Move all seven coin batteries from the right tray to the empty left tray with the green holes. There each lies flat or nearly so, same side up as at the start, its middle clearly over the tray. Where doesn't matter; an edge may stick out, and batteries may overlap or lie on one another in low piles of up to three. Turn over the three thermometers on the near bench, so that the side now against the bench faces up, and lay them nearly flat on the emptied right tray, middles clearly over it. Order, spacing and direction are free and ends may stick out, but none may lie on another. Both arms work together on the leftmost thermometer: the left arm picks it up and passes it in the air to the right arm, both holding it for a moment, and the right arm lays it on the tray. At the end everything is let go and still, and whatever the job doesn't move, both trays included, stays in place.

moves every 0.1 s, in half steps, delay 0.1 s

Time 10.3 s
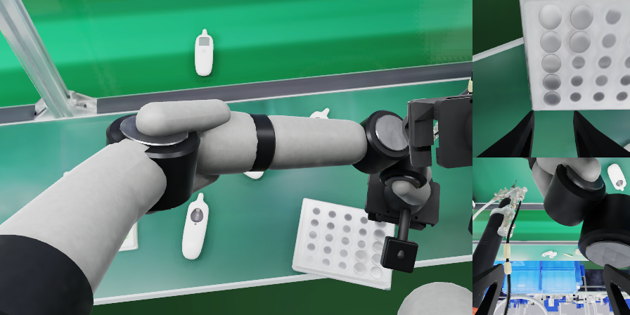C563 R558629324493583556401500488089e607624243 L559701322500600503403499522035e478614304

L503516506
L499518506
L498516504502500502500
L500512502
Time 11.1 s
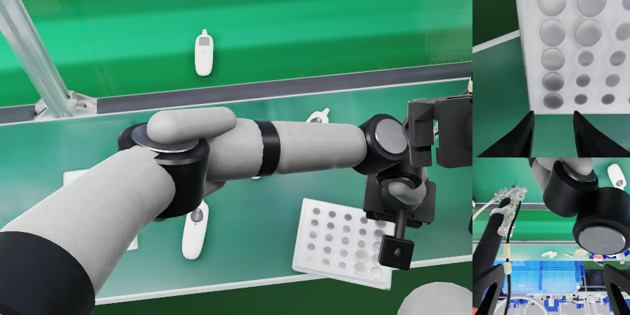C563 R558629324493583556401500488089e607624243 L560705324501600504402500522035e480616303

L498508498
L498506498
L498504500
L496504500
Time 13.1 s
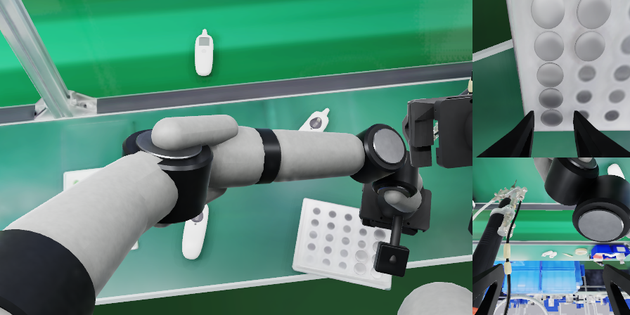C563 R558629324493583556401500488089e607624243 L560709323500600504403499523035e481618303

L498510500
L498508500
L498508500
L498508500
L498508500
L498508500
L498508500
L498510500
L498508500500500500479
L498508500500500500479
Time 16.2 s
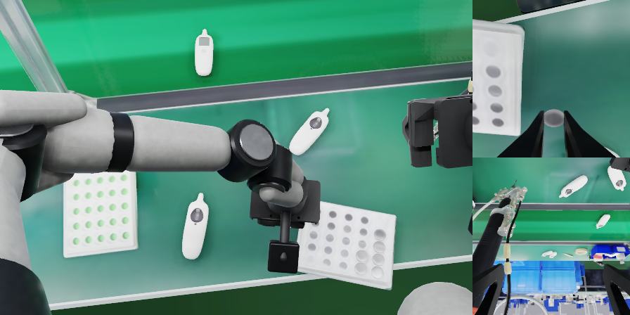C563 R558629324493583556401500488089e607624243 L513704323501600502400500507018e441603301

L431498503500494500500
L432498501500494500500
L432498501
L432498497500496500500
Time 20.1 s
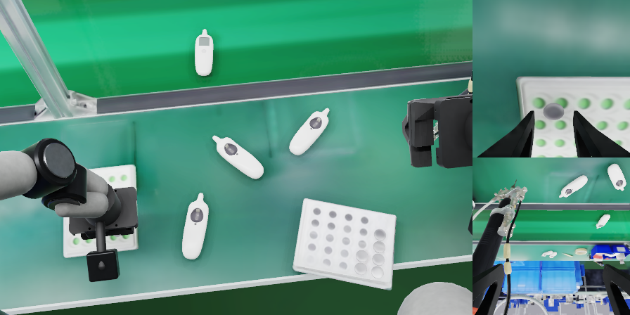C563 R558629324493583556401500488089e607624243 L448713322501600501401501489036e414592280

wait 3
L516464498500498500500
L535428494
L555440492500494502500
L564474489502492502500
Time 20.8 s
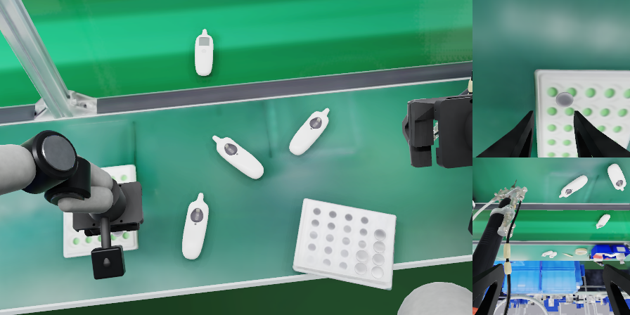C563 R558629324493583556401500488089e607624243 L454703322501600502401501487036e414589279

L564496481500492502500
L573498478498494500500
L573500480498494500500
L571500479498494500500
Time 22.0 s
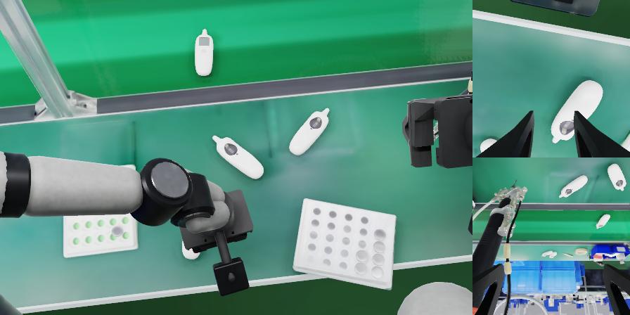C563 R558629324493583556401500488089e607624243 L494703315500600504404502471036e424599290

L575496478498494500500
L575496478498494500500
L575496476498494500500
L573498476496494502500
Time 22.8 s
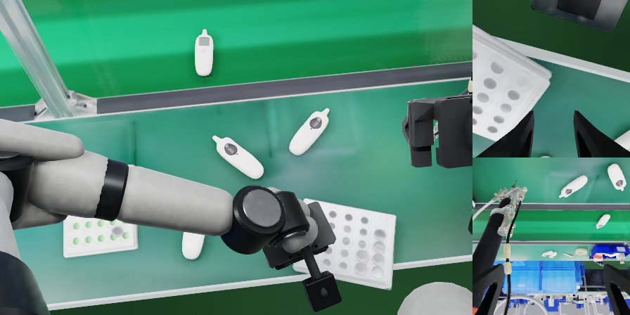C563 R558629324493583556401500488089e607624243 L523702309501600505407503463036e441612299

L571498479498492502500
L568498483500492502500
L571498479500494500500
L569500479498492502500
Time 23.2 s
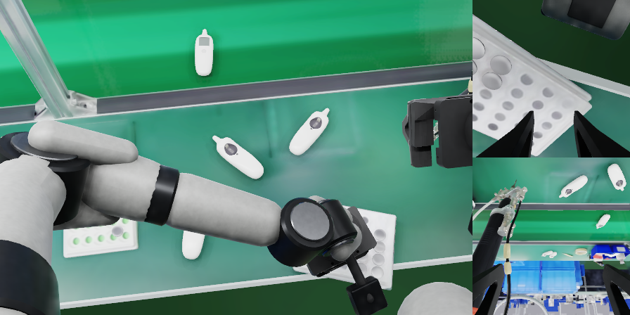C563 R558629324493583556401500488089e607624243 L537702307502600505409504458036e453618302

L566500481498494502500
L558502482
L546506483
L532510485
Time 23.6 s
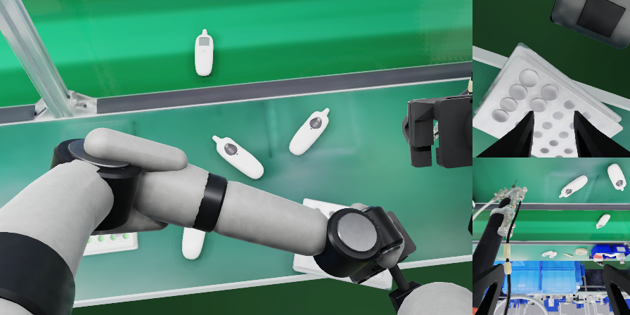C563 R558629324493583556401500488089e607624243 L549702305502600504410504456036e463623302

L524508486500498504500
L519506490
L515504492
L511504491
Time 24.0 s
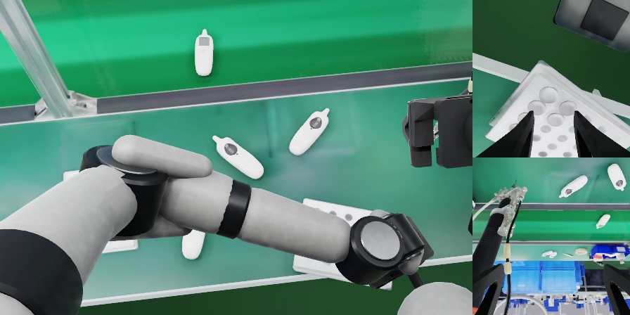C563 R558629324493583556401500488089e607624243 L554704303502600505410504456036e469624301

L507504493
L501504492
L496508496
L494512495
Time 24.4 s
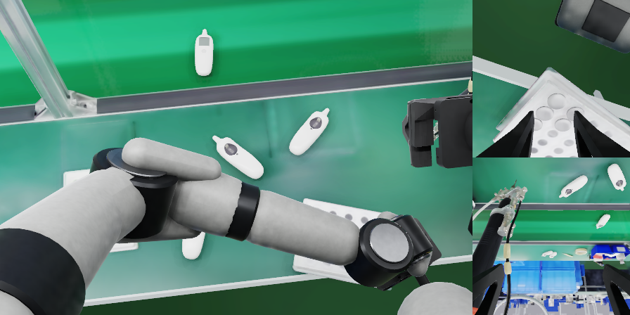C563 R558629324493583556401500488089e607624243 L556704303502600505410504456036e471625301

L494514495
L496510496
L496506496
L498504496
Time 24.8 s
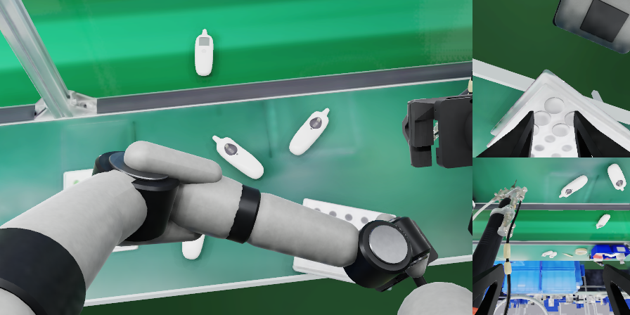C563 R558629324493583556401500488089e607624243 L555706303501600504411503455036e471626301

L498502496
L498502496
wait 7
L502504500
L504508498
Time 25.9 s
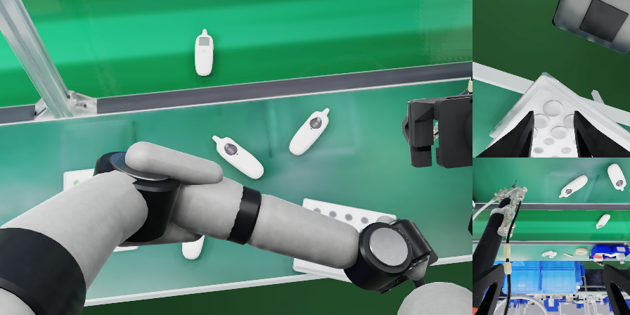C563 R558629324493583556401500488089e607624243 L556706302500600504411502455036e471626301

L504510498500500498500
L504510498
L502510502
L500510502
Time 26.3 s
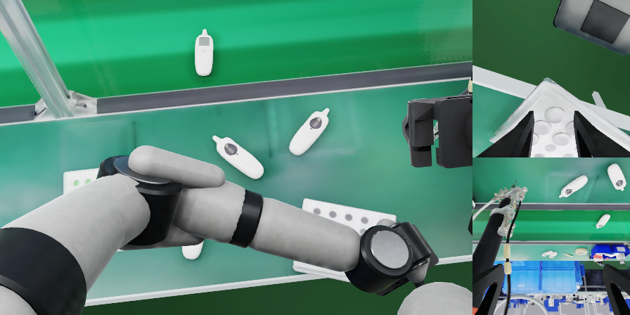C563 R558629324493583556401500488089e607624243 L556708302501600504411502455036e472627300

L502506502
L502506500
L502504500
hold
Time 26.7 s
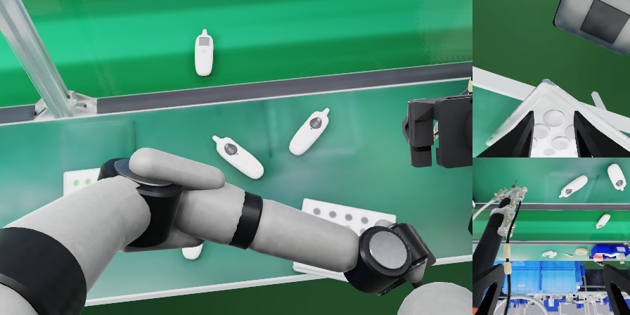C563 R558629324493583556401500488089e607624243 L556709302501600504411503454036e472628300

hold
hold
hold
L500502500500500500479
L500502500500500500479
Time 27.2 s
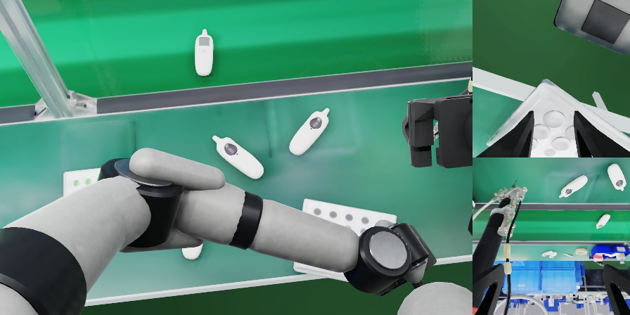C563 R558629324493583556401500488089e607624243 L556709302501600504411503455026e472628300

L500502500500500500489
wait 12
L498490496
L497480492
L472472497500502502500
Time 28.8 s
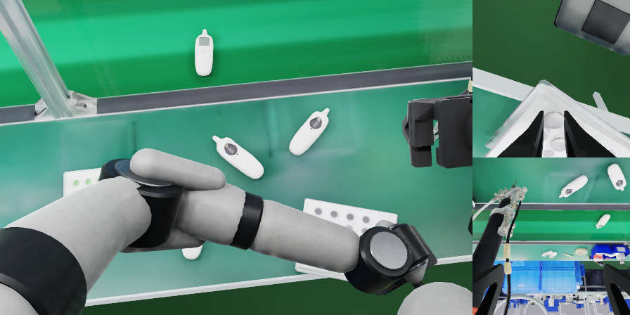C563 R558629324493583556401500488089e607624243 L557708301502600505411504456018e470627300

L445468508498504502500
L429474521498504504500
L427482522498504504500
L428488516498506502500
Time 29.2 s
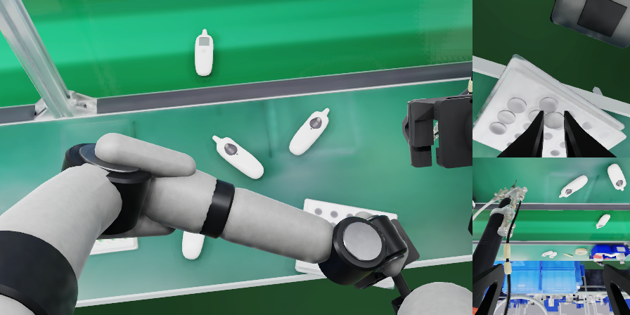C563 R558629324493583556401500488089e607624243 L545704304501600505409503460018e461622302

L432490519498506500500
L429492521498504500500
L431492521500504500500
L434492519500504500500
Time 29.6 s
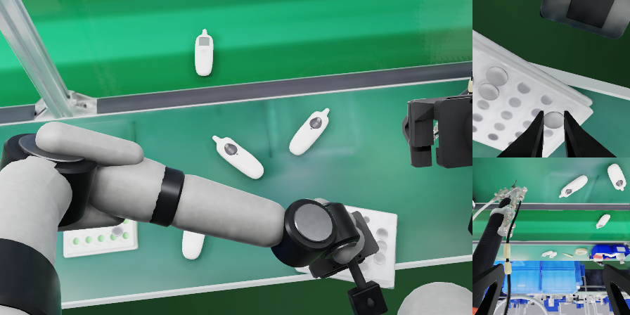C563 R558629324493583556401500488089e607624243 L531704307501600504407502464018e448616301

L434494519500506500500
L432494519498506500500
L434494519498504500500
L434492519500504500500
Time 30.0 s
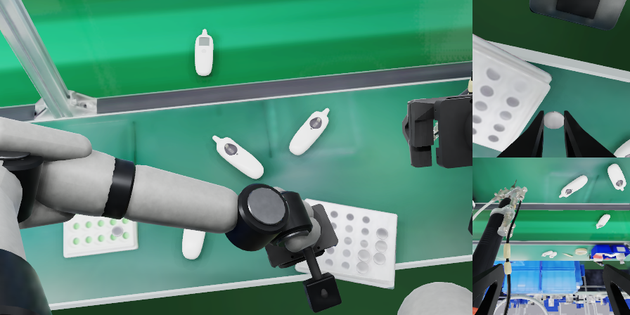C563 R558629324493583556401500488089e607624243 L517705311500600503405501469018e438610298

L434490519500506500500
L436492519500506500500
L434494519500504500500
L432496519500506500500
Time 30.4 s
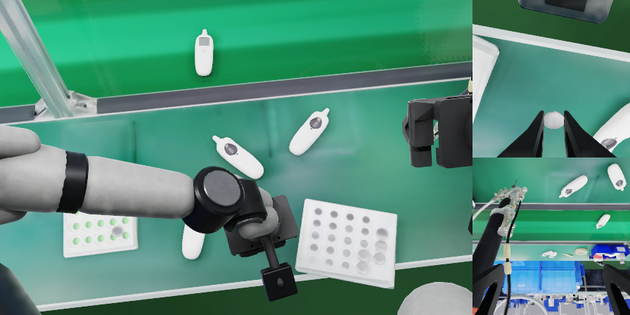C563 R558629324493583556401500488089e607624243 L504705314501600502404502473018e430604294

L432496519500506500500
L431496523500506500500
L427496526502504502500
L429496527502504502500
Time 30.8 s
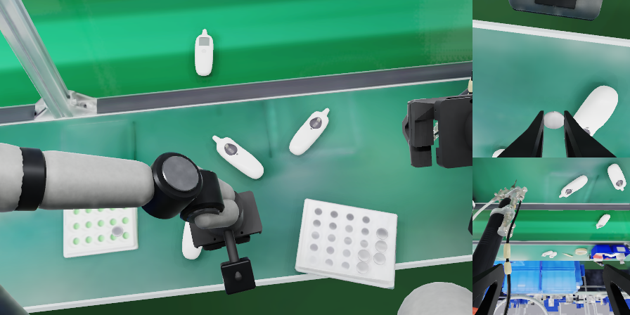C563 R558629324493583556401500488089e607624243 L491705317502600501402502479018e424598290

L431496523502506502500
L429498525502506502500
L431496523502506500500
L431496525502504500500
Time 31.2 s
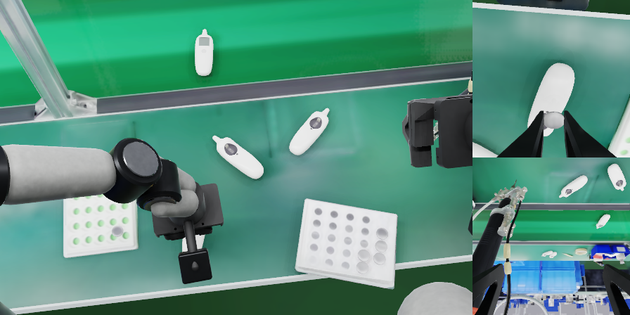C563 R558629324493583556401500488089e607624243 L477705320501600501401502484018e420594286

L429496523502506502500
L431496523502506502500
L433498523502506500500
L433502525500506500500
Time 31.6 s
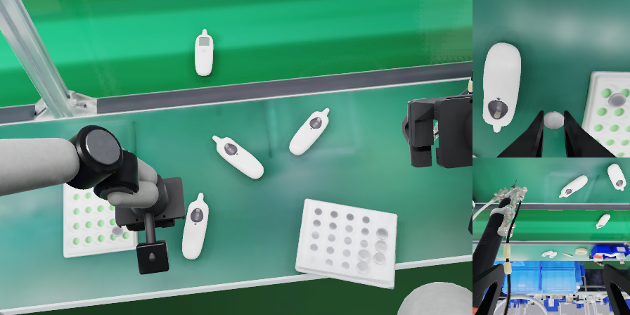C563 R558629324493583556401500488089e607624243 L463706323501600500401501489018e417592283

L439502524502504500500
L466498520
L480504514
L482512514
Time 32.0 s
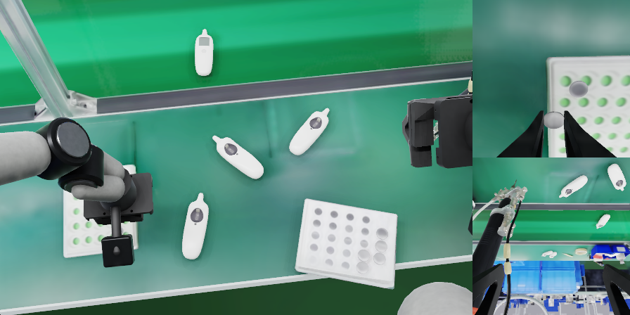C563 R558629324493583556401500488089e607624243 L454708326501600500400501491018e416592282

L478514514500502500500
L487510511
L495508513
L501506510
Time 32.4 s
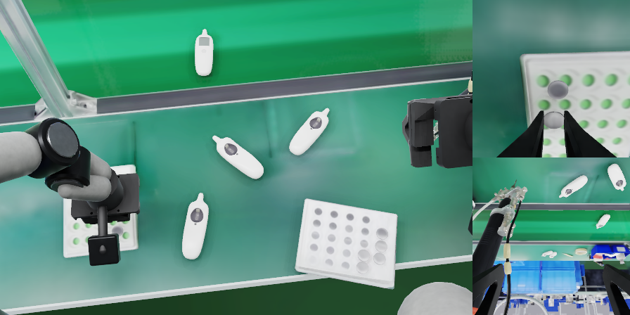C563 R558629324493583556401500488089e607624243 L448711327500600500400500491018e416594283

L501504508
L501500510
L501500512
L501502512
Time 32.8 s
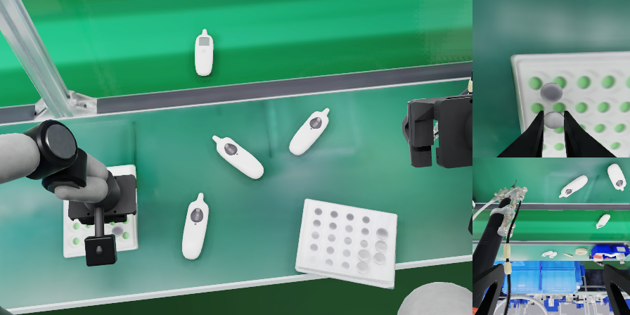C563 R558629324493583556401500488089e607624243 L446713327500600500400500491018e416595283

L501502510
L503500508
L507496509
L509494509
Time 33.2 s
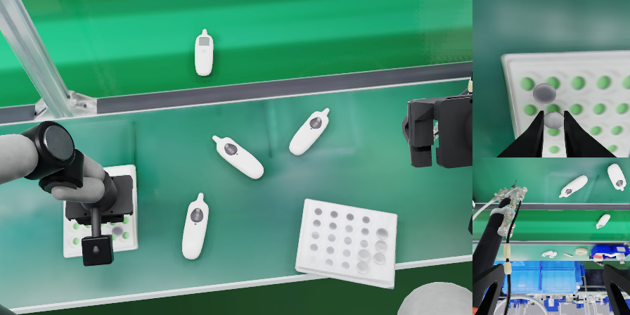C563 R558629324493583556401500488089e607624243 L445714327500600499400500491018e416595283

L509494511
L509494509
L509494509
L505496507
L506498505
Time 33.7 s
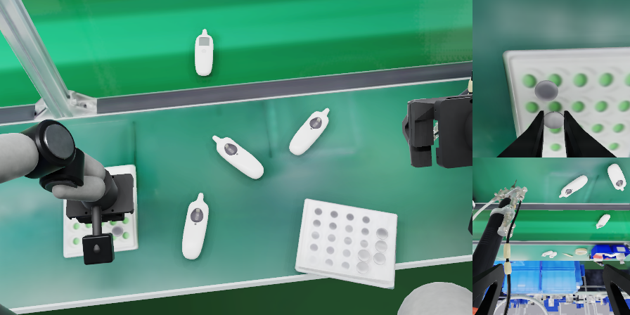C563 R558629324493583556401500488089e607624243 L446713328500600500400500491018e416595283

L504498502
hold
hold
L500500502502500500520
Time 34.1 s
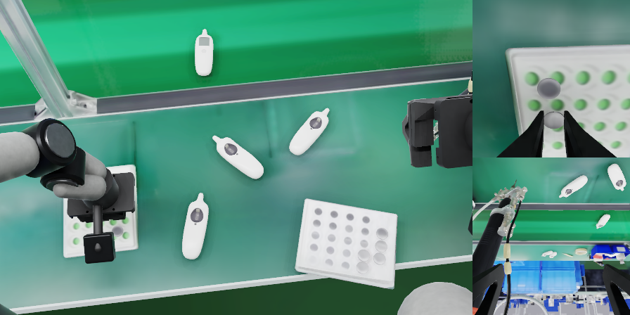C563 R558629324493583556401500488089e607624243 L446713328501600500400501491018e417595283

L500500502502500500520
L498500500500500500512
hold
hold
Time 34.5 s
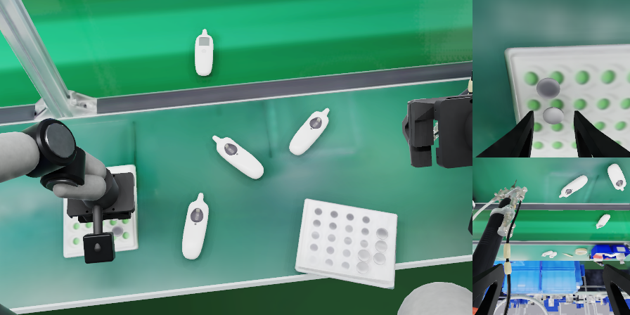C563 R558629324493583556401500488089e607624243 L446713328500600500400500492036e416594283

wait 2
L517464496
L533430491500502500500
L549440491502506502500
L554474488502508504500
L555498476498506502500
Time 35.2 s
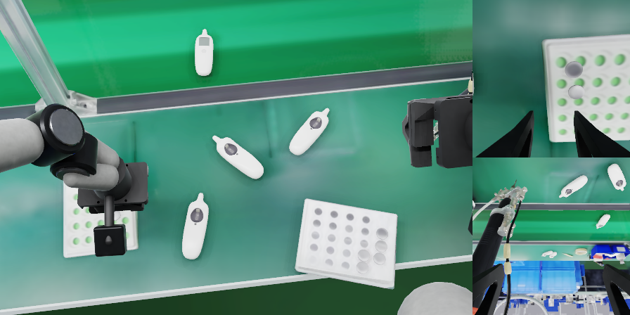C563 R558629324493583556401500488089e607624243 L455703328500600502400500495036e417589282

L565500477498508500500
L568500483500508502500
L565502479500508502500
L565502477500508502500
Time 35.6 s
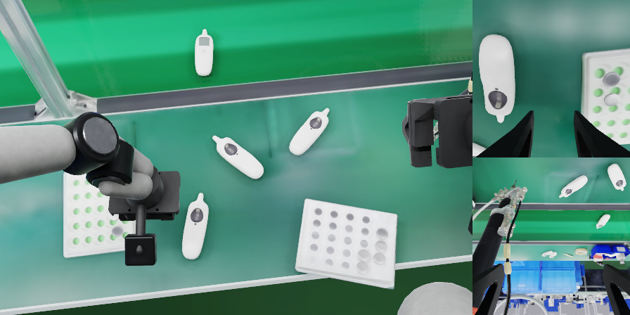C563 R558629324493583556401500488089e607624243 L469702324501600503400501501036e419590285

L565502477500506502500
L565502477498506500500
L567504475498508500500
L567504479498508502500
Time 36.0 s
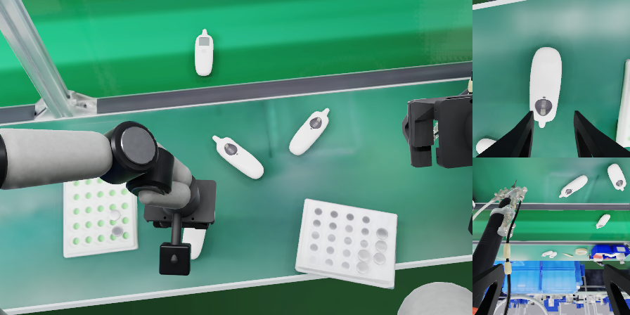C563 R558629324493583556401500488089e607624243 L481702321500600504400500506036e423592289

L567502477498508502500
L569500477500508500500
L571500479500508500500
L569500479498506500500
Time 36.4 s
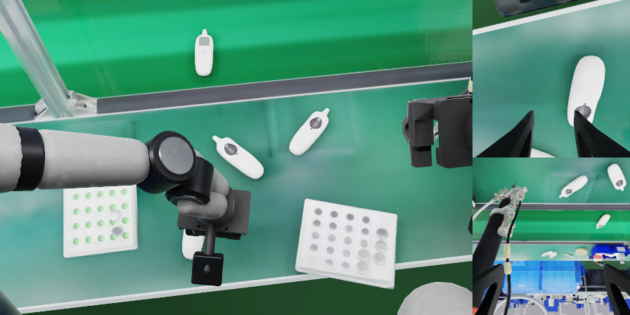C563 R558629324493583556401500488089e607624243 L495703318500600504401500512036e428596293

L569498479498506500500
L571498479500508502500
L567500479500508502500
L568500481500508500500
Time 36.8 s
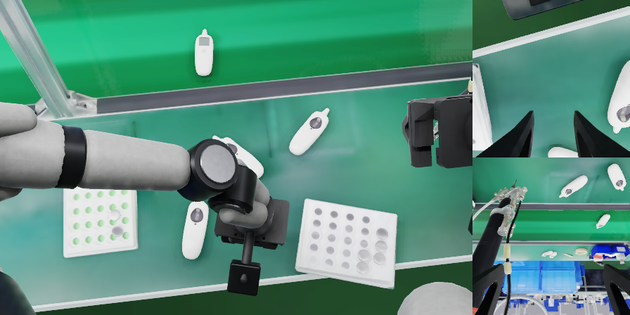C563 R558629324493583556401500488089e607624243 L509702314501600504402500518036e435600298

L568500481500506502500
L562502485500504502500
L564502483500506502500
L564502485500506502500
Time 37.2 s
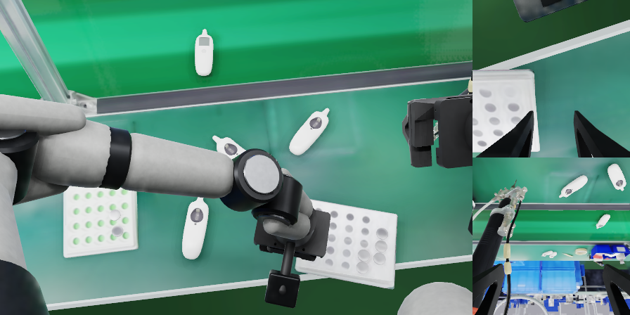C563 R558629324493583556401500488089e607624243 L522702310500600504403499523036e444605302

L564500485500506500500
L564502483500506502500
L566504483500506502500
L566500485500506500500
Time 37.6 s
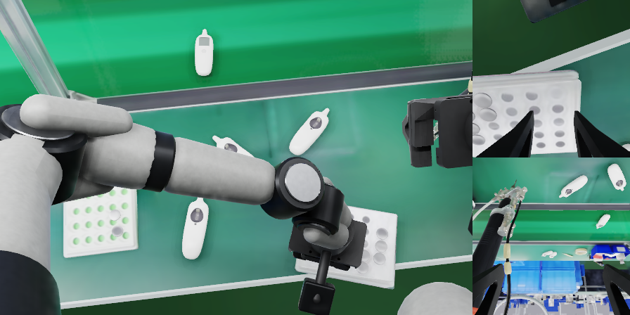C563 R558629324493583556401500488089e607624243 L535702307501600505404499528036e453609304

L556504486
L541510490
L531510489
L525508491
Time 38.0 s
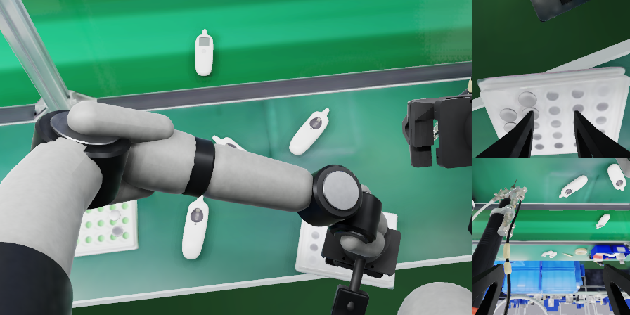C563 R558629324493583556401500488089e607624243 L546703305502600505404500530036e461613305

L519508494
L513508495
L509508495
L506508497
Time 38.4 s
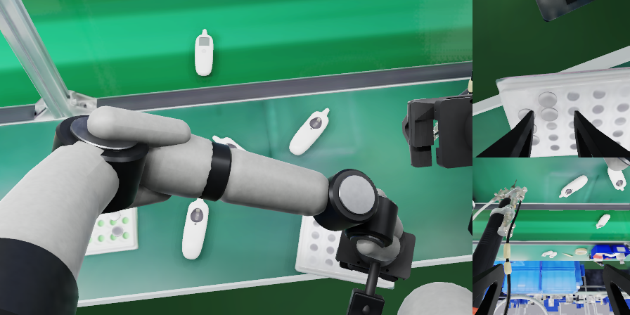C563 R558629324493583556401500488089e607624243 L550703304503600505404501529036e465615304

L500508498
L496510500
L494514499
L494518499
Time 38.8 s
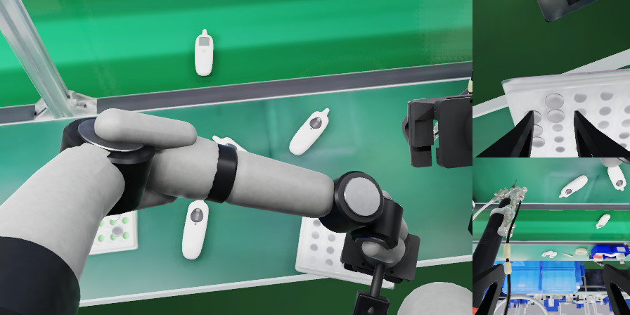C563 R558629324493583556401500488089e607624243 L551704304502600505404501529036e466616304

L494516499
L496510500
L496506502
L498504500
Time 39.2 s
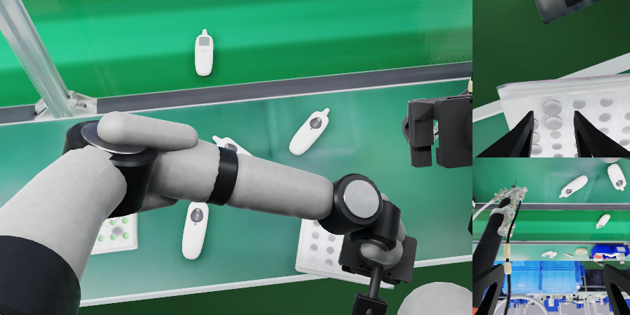C563 R558629324493583556401500488089e607624243 L550706303501600504404500529036e466617304

L498504500
L498504500
L496504502
L496504502
L498504502
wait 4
L502504498500502500500
L504508498
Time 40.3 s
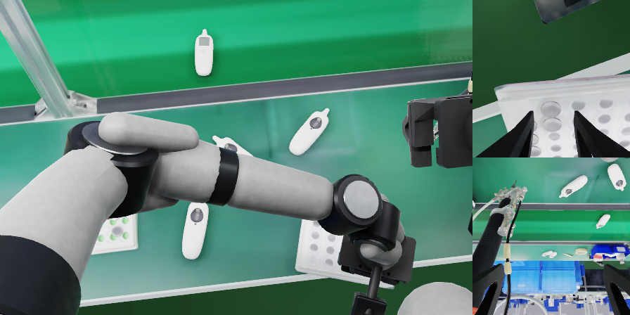C563 R558629324493583556401500488089e607624243 L550707304501600505404499529036e467617304

L506510499
L504510498
L502510496
L500508496
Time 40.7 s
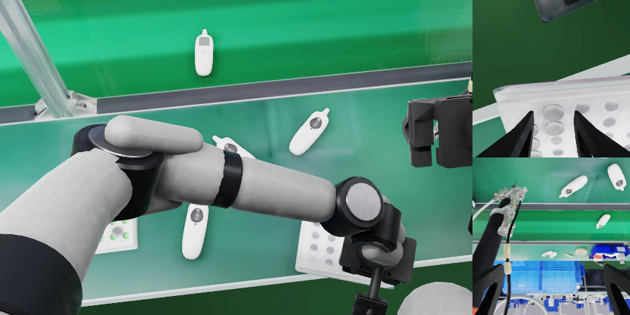C563 R558629324493583556401500488089e607624243 L550709304500600505404499529036e468618304

L502506498
L504504498
L502504498
L500504498
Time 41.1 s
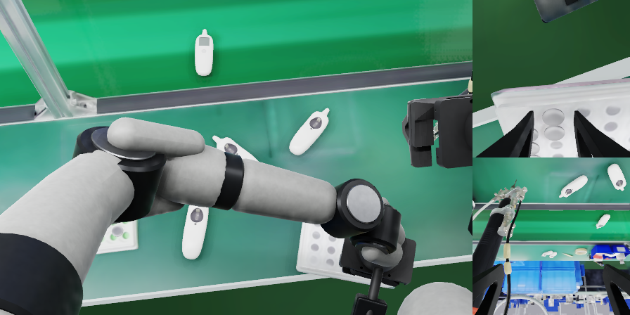C563 R558629324493583556401500488089e607624243 L551709304500600505404499528036e468618303

L498504498
L498504498
L498504498
L498504498
L498502498
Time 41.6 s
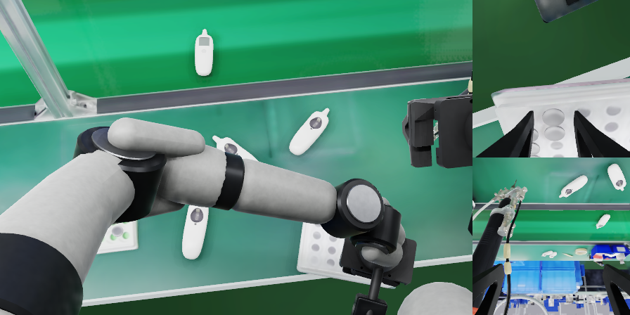C563 R558629324493583556401500488089e607624243 L551709304501600505404499529036e468619303

L496502498
L496502498
hold
L500502498500502502478
L500502498500502502478
L494504499500500502489
L496502500
